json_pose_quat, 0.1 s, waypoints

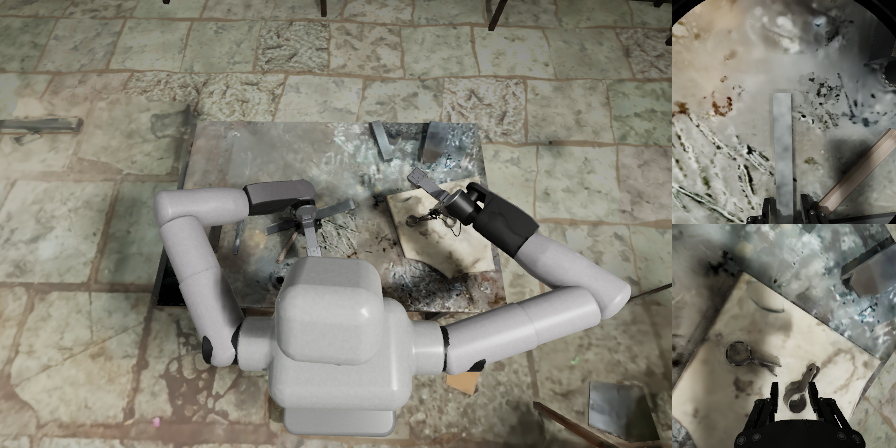R 443 -295 126, 43 -3 -90, 64 -69 33, 33. L 391 115 20, 4 1 -100, -25 97 0, 36. Camera -44 -2 1134, 38 2 -92, 3 -100 -1
{"right": {"position": [0.443, -0.295, 0.126], "rotation": [0.099, 0.899, 0.380, 0.195], "gripper": 0.033}, "left": {"position": [0.391, 0.115, 0.020], "rotation": [0.019, -0.124, 0.992, 0.002], "gripper": 0.036}}

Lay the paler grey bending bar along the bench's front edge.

{"left": {"position": [0.391, 0.114, 0.015], "rotation": [0.020, -0.129, 0.991, 0.005], "gripper": 0.006}}
